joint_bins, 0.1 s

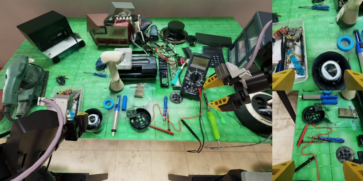R joints -14 92 79 -90 -47 -107, 262 -230 200, 3 75 -66, 100 -4 0, 60. L joints -40 34 29 -41 -30 -23, 210 225 147, 78 0 -62, -4 -100 -6, 59. Camera 53 3 550, 54 2 -84, 1 -100 -1

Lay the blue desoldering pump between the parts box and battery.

done
